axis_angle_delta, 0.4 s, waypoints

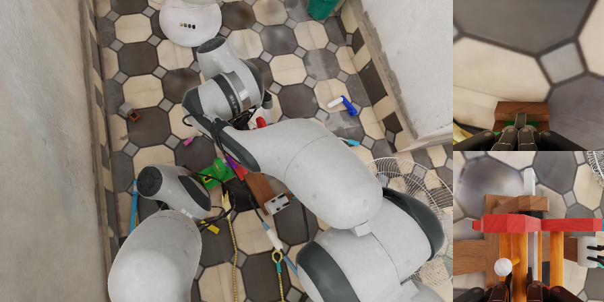R 565 -74 170, -40 -27 -88, -84 -27 47, 18. L 488 93 43, 10 -33 -94, 95 31 -1, 0. Camera 308 115 1003, 27 -14 -95, -21 -97 8

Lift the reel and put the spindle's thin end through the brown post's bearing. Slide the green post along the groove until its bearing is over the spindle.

right position: 0.0 0.0 0.0; gripper: 0.0
left position: 0.1 -0.4 -0.1; rotation: 0.40 0.52 0.76 0.2; gripper: 0.0
